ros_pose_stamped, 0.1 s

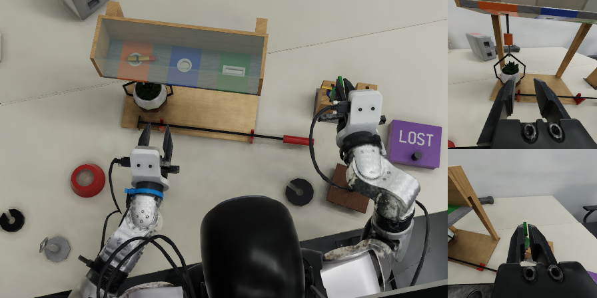R 317 -209 203, 96 -5 -27, -4 -100 1, 6. L 316 111 115, 96 -24 -16, -24 -97 2, 28. Camera -5 42 1085, 27 -4 -96, -16 -99 0
right_pose: {position: {x: 0.3168, y: -0.2094, z: 0.2031}, orientation: {x: 0.797, y: -0.015, z: 0.603, w: 0.017}}
right_gripper: {position: 0.0057}
left_pose: {position: {x: 0.3164, y: 0.1111, z: 0.1154}, orientation: {x: 0.756, y: -0.086, z: 0.643, w: 0.085}}
left_gripper: {position: 0.0275}

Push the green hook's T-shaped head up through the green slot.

right_pose: {position: {x: 0.3120, y: -0.1819, z: 0.2019}, orientation: {x: 0.794, y: 0.026, z: 0.607, w: -0.019}}
right_gripper: {position: 0.0000}
left_pose: {position: {x: 0.2925, y: 0.0856, z: 0.1288}, orientation: {x: 0.734, y: -0.104, z: 0.664, w: 0.102}}
left_gripper: {position: 0.0277}
